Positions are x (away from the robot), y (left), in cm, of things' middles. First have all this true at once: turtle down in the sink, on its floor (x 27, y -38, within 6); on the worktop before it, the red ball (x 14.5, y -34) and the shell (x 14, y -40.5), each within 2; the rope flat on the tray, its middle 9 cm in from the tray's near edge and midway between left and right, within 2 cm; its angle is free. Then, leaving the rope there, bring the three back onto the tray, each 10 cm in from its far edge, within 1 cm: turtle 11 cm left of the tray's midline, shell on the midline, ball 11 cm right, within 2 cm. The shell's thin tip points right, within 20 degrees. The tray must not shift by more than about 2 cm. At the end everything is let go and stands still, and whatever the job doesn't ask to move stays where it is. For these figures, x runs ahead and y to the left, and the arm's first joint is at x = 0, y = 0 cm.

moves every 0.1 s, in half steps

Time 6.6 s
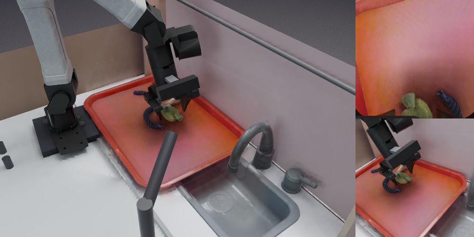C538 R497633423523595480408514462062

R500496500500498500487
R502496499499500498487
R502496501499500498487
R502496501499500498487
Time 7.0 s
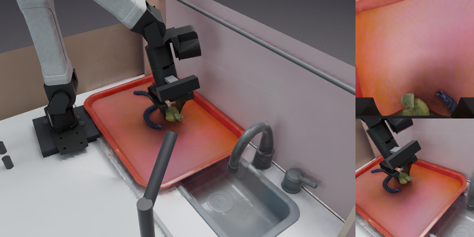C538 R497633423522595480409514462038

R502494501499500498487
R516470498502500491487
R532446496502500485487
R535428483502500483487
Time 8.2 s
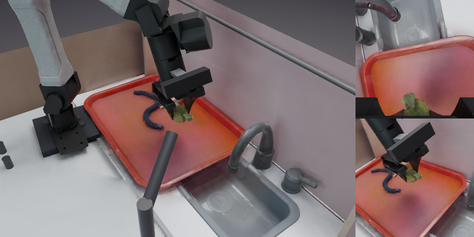C538 R503617400526594479409517462034

R526478425499480502490
R527480423498480501490
R531480422498480501490
R533482421498482499490
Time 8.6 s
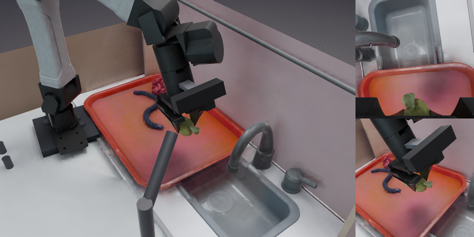C538 R506615386526594480411516457034

R533482421498482499490
R533484421498482499490
R535486421496484499490
R539486421498484499490
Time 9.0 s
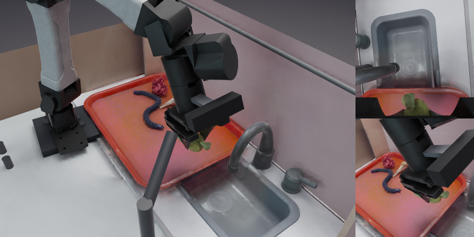C538 R510614373527594481414515452034

R539488421498484501490
R544488422498486499490
R546490422498486499490
R551492427498488499490
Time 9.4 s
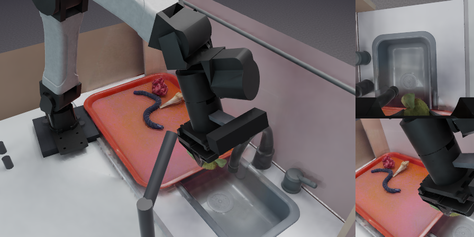C538 R516613361528594482416515448034

R557494427498488499490
R564500436498490499490
R570506442498492499490
R569520457500494500490
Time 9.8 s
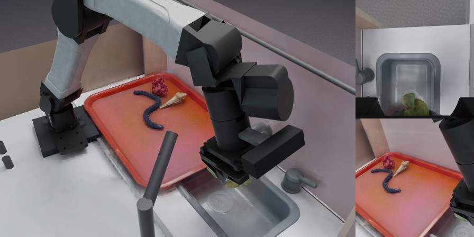C538 R526614350528594483418514444034

R569534470500494500490
R552552493503494503490
R537566509506496507490
R527572524506496507490
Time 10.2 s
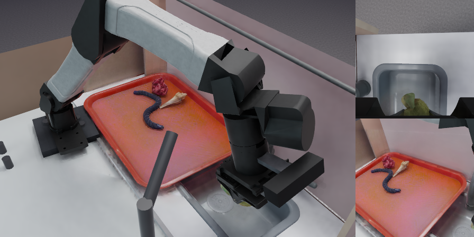C538 R532623347526595485418513444034

R527576530505496505490
R523580533
R514594538506500507490
R507580533506500509490
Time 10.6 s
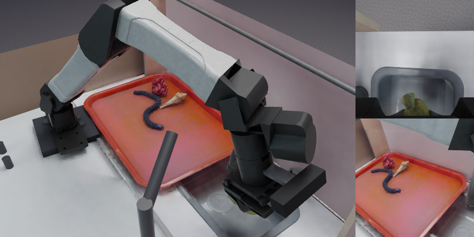C538 R535632350527595485420514442034

R504576530506502507490
R508564523
R508562521
R504552524503500505490
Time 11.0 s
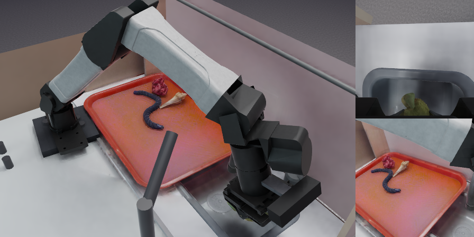C538 R536639351528595485419515443034

R502552522503500505490
R501548520
R500546516
R498546517502502506490
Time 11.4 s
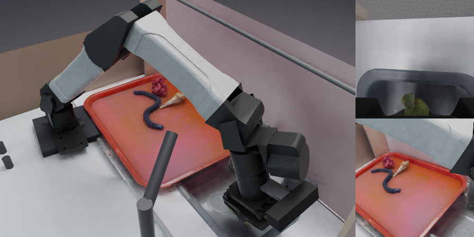C538 R537643351528595485420515443034

R500546516502502506490
R498544517502502506490
R500546516502502506490
R498540517502502506490
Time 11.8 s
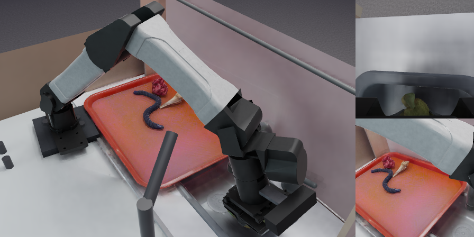C538 R537646351529595485419515443034

R498534517502502506490
R496530518502502506490
R500526515502502506490
R500524515502500506490
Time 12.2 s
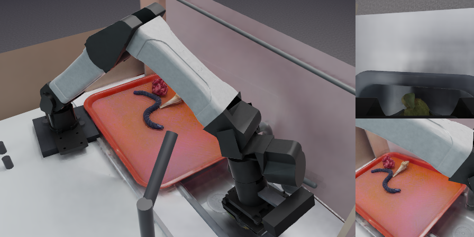C538 R537647352529595485419515444034

R500524515502500506490
R499520513
R500512508
R498504501
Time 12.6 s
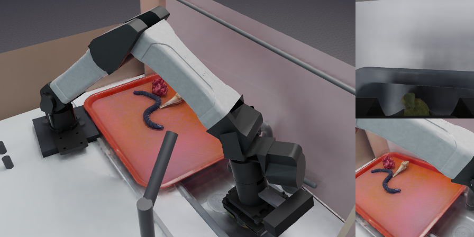C538 R537650354527595486419515443034

hold
R497500497
hold
R499500498500500500539
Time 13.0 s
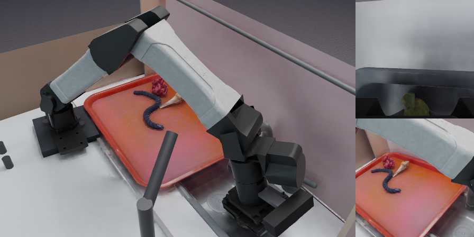C538 R537650354527595486419514443039

R499500498500500500539
R499500498500500500528
R499500498500500500506
R511470487497502495500
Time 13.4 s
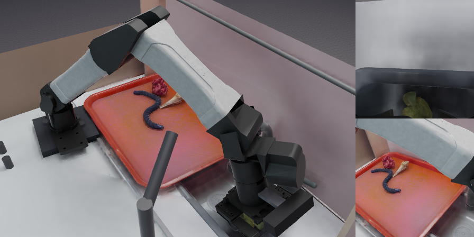C538 R537650354527595486419514443072

R522440474493502489500
R519418464493502487500
R521396455490504484500
R516370450490502484500
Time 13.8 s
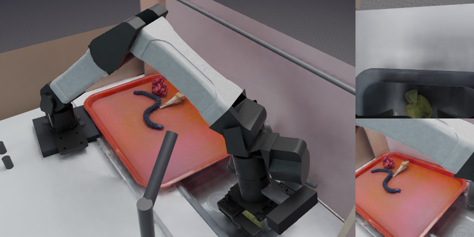C538 R537646353525596487418514444072

R506346445489502482500
R515360446486502479500
R505348449486500479500
R489342457490498484500
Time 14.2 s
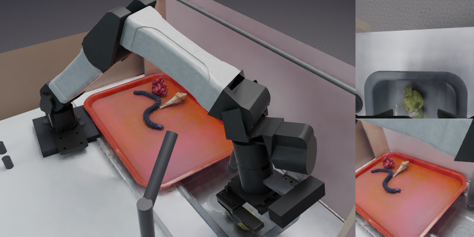C538 R535633349525596485417513446072

R469352469493496487500
R457360472492496486500
R446382491495494489500
R441404511497492490500
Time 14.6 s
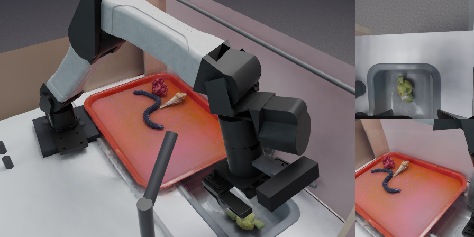C538 R527620346524596484417512446072

R432428534498488492500
R429446545500486494500
R439454551497482490500
R450454554495480487500
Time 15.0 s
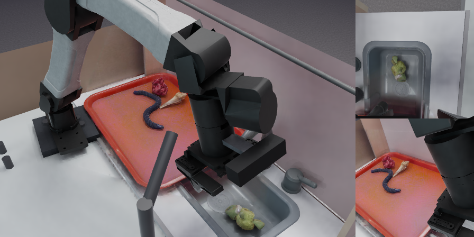C538 R515616354523596487420511441072

R459456564490472486500
R464460569488468485500
R473466579487460483500
R477470587488454485500
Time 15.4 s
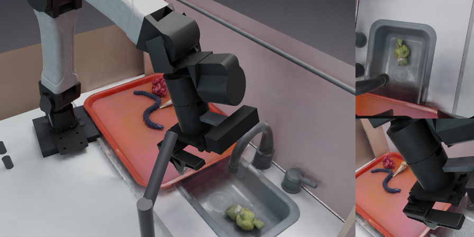C538 R508615364528595486429511430072

R479474586485452483500
R483478585485450483500
R485478587487448483500
R487480586487448481500
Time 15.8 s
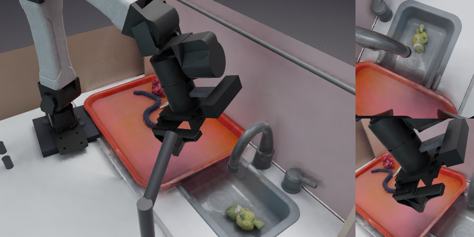C538 R504615378536592487448509415072

R490482587489446480500
R488484588489446480500
R490486589490446478500
R490488589490446478500
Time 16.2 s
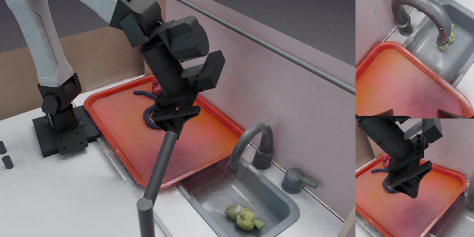C538 R502616391546589493472506404072

R490488589492446479500
R490490589494448479500
R488492590496448478500
R486492590496450478500
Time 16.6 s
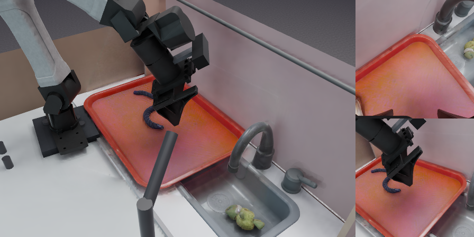C538 R500617405553585502498504400072

R486494590498450478500
R486494588498452478500
R484498589501454479500
R483498587501456481500
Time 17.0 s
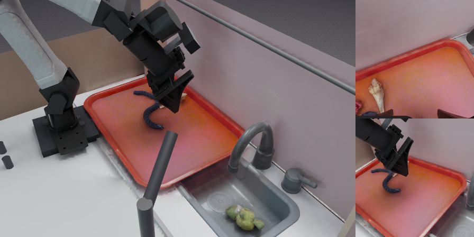C538 R498619419558580514522501403072

R487494561503468487500
R489492553503474487500
R492492550504476484500
R491492552504476484500
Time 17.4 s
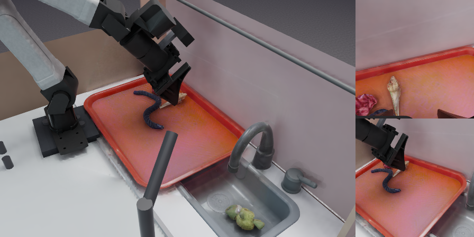C538 R496621427560577522535500406072

R493492535503482489500
R494492531504486491500
R495494528504486491500
R494494531504486491500
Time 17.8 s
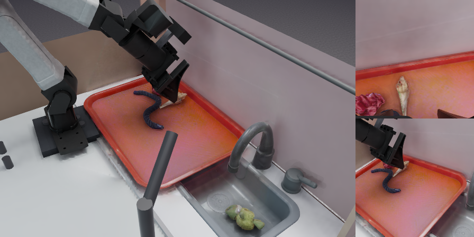C538 R495622431559576526540500409072

R493494527502488493500
R494494526502490493500
R496494524504492493500
R495496522502492493500
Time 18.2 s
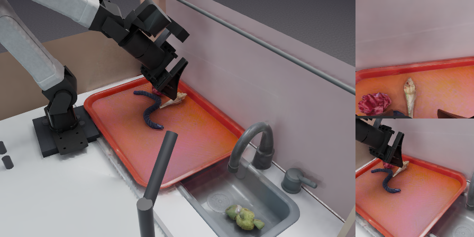C538 R494623435559575529545500411072

R494496516503494495500
R497494511503496495500
R500492506503498495500
R500492506503498495500
R500492506503498495500
